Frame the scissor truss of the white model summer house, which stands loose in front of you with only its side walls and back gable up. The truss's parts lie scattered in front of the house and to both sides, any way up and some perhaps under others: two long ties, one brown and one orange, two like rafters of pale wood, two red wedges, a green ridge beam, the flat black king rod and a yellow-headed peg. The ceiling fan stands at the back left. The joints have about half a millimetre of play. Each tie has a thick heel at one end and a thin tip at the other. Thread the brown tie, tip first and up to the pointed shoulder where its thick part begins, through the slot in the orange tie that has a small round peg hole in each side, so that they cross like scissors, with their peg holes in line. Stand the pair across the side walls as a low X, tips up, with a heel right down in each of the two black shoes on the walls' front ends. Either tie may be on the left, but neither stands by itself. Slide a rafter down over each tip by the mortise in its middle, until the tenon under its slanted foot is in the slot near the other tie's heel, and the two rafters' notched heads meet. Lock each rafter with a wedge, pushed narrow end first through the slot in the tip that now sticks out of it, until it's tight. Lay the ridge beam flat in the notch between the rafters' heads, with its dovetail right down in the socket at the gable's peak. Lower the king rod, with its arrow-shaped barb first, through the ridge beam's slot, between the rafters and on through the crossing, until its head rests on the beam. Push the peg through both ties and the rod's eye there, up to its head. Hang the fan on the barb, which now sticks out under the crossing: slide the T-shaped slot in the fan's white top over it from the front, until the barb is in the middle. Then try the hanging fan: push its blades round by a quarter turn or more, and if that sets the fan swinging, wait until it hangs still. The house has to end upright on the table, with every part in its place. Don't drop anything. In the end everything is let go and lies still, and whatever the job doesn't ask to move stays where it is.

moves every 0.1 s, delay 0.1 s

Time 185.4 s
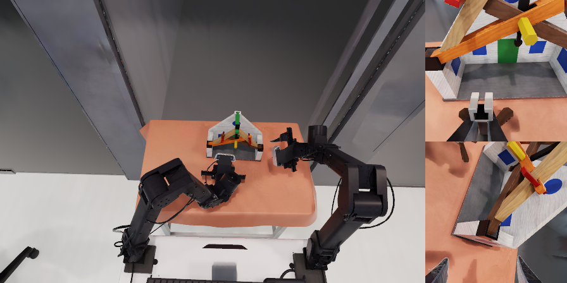C556 R566715386440564548483431570060 L515730382506532595600503493009

L520488520511498496492
L515487516509498496492
L510487515508498496492
L506489515507498496492
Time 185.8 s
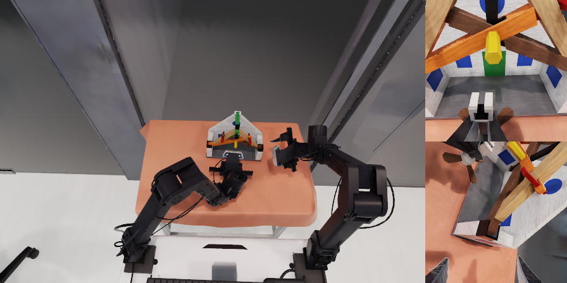C556 R566715386440564548483431570060 L523730388506524597600503493009

L504489514506498496492
L505489511505498496492
L505489510505499495492
L504490510505499495492
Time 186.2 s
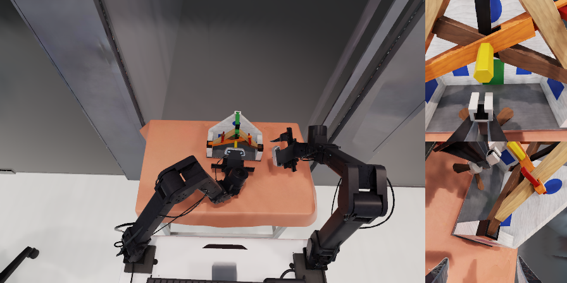C556 R566715386440564548483431570060 L524730392505521598600503494009

L505490510504499496492
L506490509504499496491
L504491505504500496492
L502492503503500496492
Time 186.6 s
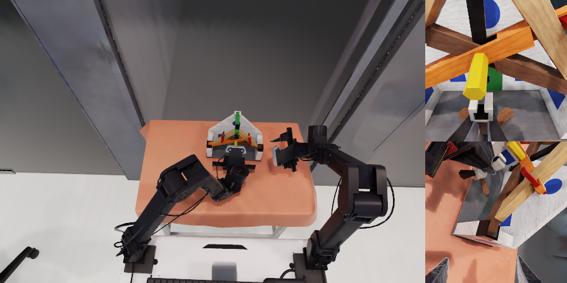C556 R566715386440564548483431570060 L525729394505519598600502495009

L502491503503500496491
L502491502503499496491
L502491502503499496492
L502491502503499496492
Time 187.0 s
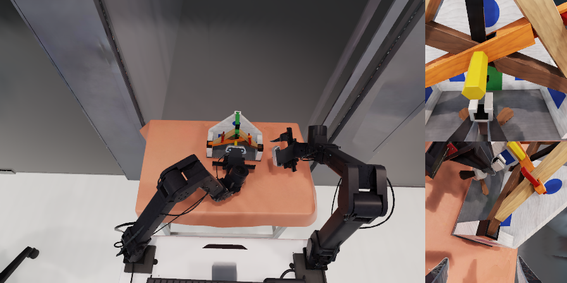C556 R566715386440564548483431570060 L525729394505519598600502494009

L501492502503499497492
L500495501
L500497500
hold
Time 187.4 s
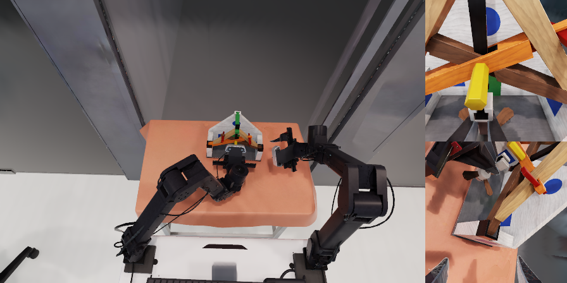C556 R566715386440564548483431570060 L525727395505517598600499495009

hold
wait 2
L500499503
L500498505502500500492
L500499505
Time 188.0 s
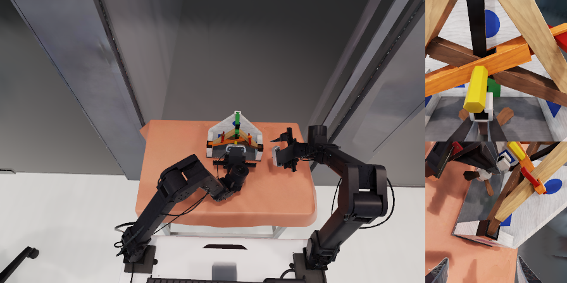C556 R566715386440564548483431570060 L526727395505516599600499495009

L500500505
L500500504
L500500503
L501500502
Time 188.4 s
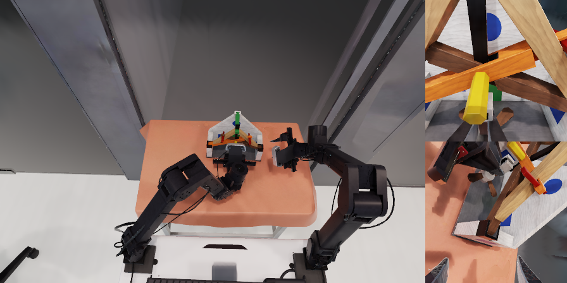C556 R566715386440564548483431570060 L525727397504515599600499496009

L502500501
hold
hold
hold
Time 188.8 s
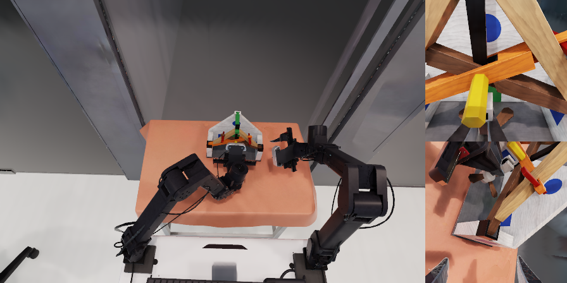C556 R566715386440564548483431570060 L526726397505514599600499495009

hold
hold
L500501501
L500501502
L500500503
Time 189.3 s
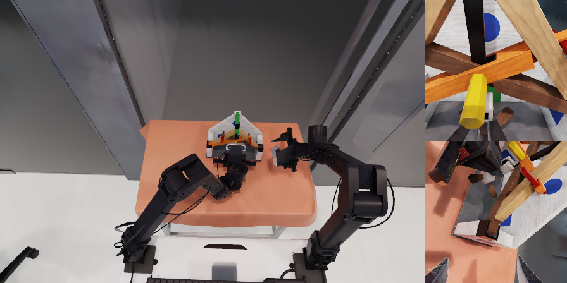C556 R566715386440564548483431570060 L526727397505515599600499495009

L500500503
L500502502
L500504502
L500504501
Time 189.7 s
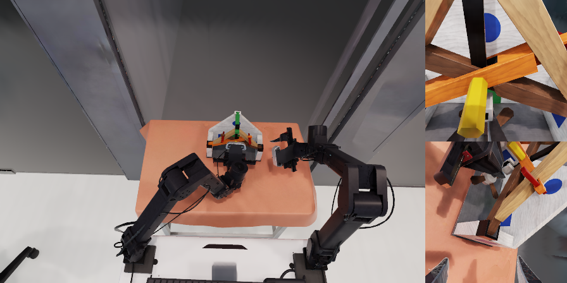C556 R566715386440564548483431570060 L526727399505514599600499495009

L500505501
L500505501
L499505501
L499505502
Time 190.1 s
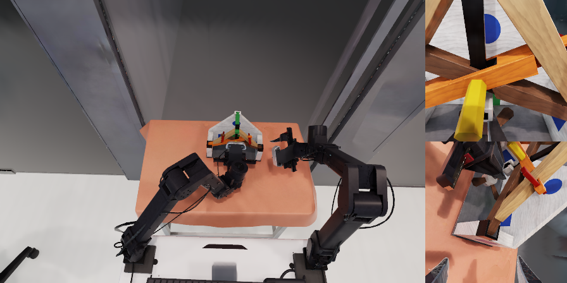C556 R566715386440564548483431570060 L526727399505514599600498495009

L499505502
L500505502
L500504502
L500503502
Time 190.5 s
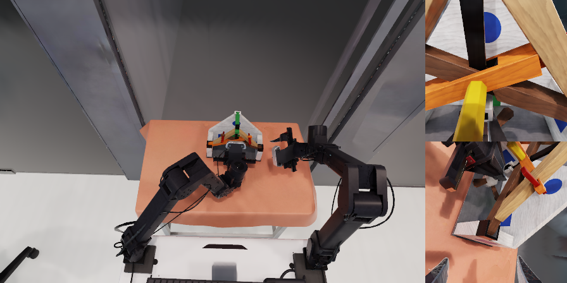C556 R566715386440564548483431570060 L526727400505514599600498495009

L500502502
L499502501
L500502500
L500502500
L500502500
L500502500
L500502500
L500502500
L500502500
L499502500
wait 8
L500501500500500500514
L500501500500500500509
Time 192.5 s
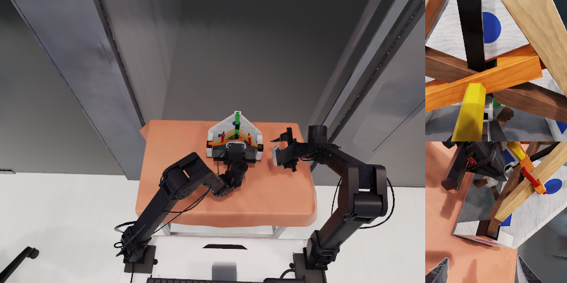C556 R566715386440564548483431570060 L526727400505514599600499495010

L500500500500500500505
L501494500
L502493499502499498500
L502494499502499498500
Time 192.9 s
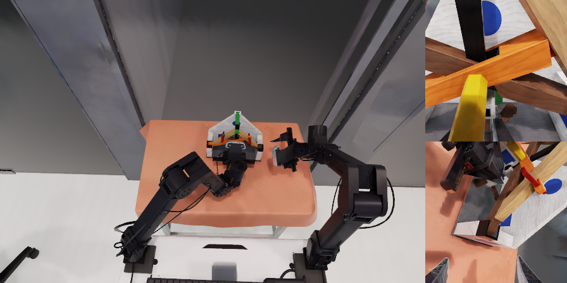C556 R566715386440564548483431570060 L526729401505516599600501494017

L501494500
L500496501
L499498501
L499498501
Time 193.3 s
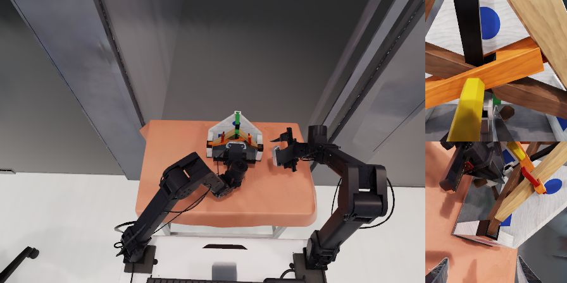C556 R566715386440564548483431570060 L526728400505515599600500495017

hold
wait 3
L502499489502500499500
L503499478503501499500
L514501476
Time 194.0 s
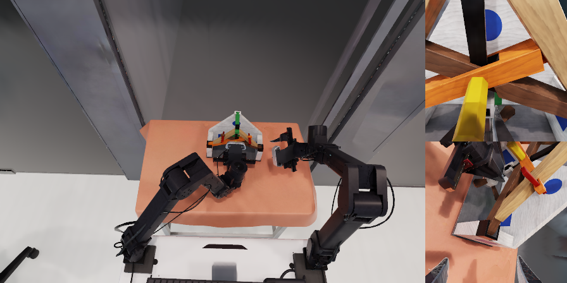C556 R566715386440564548483431570060 L526728398505513599600499495017

L524501482499500500500
L528508489497500500482
L528518493494500502482
L517524497495500503500
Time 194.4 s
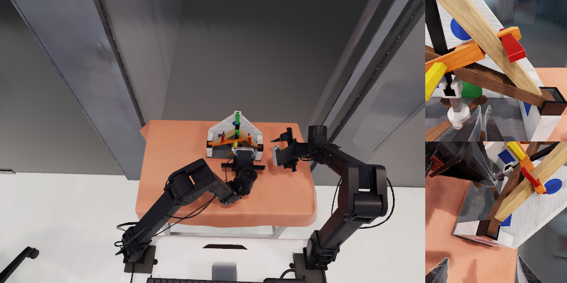C556 R566715386440564548483431570060 L535727392506513599600497494002

L507523498497500502500
L494519499
L487512500
L481507502
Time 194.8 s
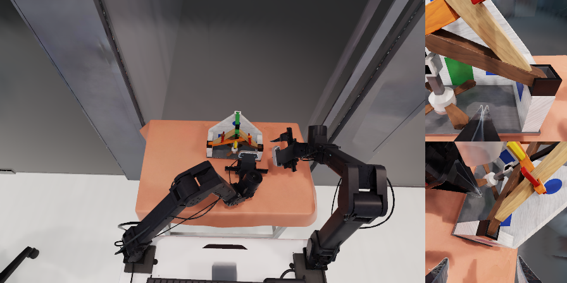C556 R566715386440564548483431570060 L537733392505516599600500495000

L479503502
L479500501
L480500501
L480501501
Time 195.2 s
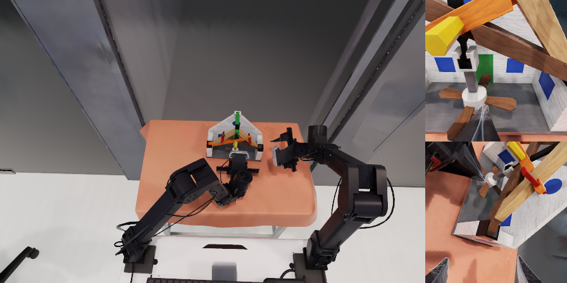C556 R566715386440564548483431570060 L528734393504516599600499496000

L480500501
L480500501
L480501501
L479501500
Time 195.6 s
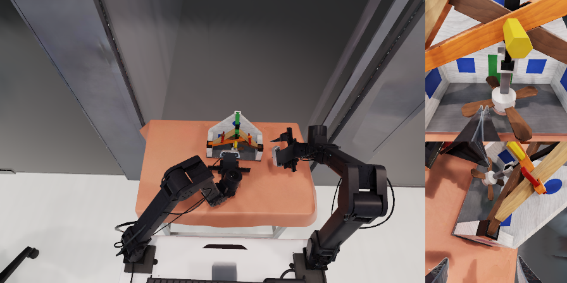C556 R566715386440564548483431570060 L519734394504516599600499496000

L479501499
L478499493498501500500
L476498488496502501500
L476494483494502500530
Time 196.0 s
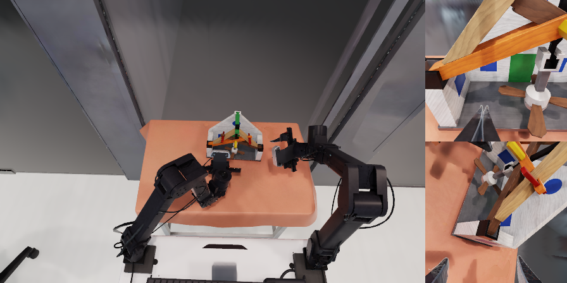C556 R566715386440564548483431570060 L510733392504517598600499496000

L477494481492501500530
L481495482493501501520
L484498485493501501500
L487500488493501501500
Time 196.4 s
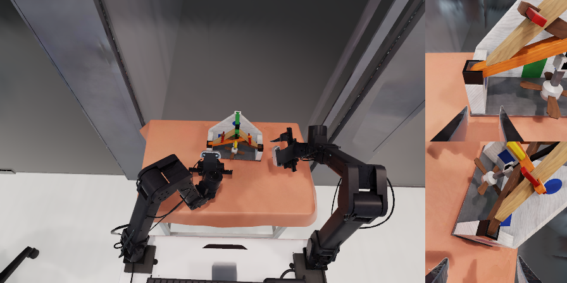C556 R566715386440564548483431570060 L501728386505524597600499495029

L490500490494501501500
L492502491495501501500
L493503492495501501500
L494503493496501501500
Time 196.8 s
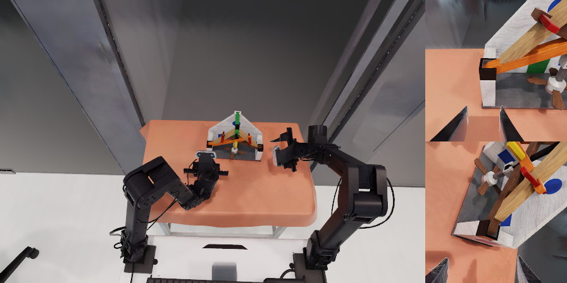C556 R566715386440564548483431570060 L497726383505529596600499495029

L494503493496501501500
L494503494496501501500
L494502494496501501500
L496504495497501501500
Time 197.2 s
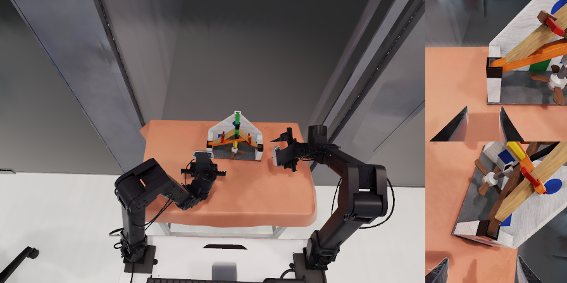C556 R566715386440564548483431570060 L495724382505531595600499495029

L498506496
L499506497
L500505498
L500505498
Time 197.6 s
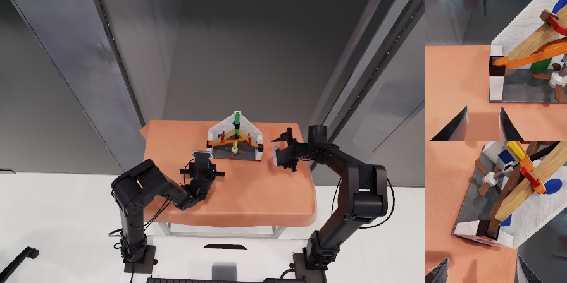C556 R566715386440564548483431570060 L494724381505532595600499495029

L500505498
L500504498
L500503499
L500502499
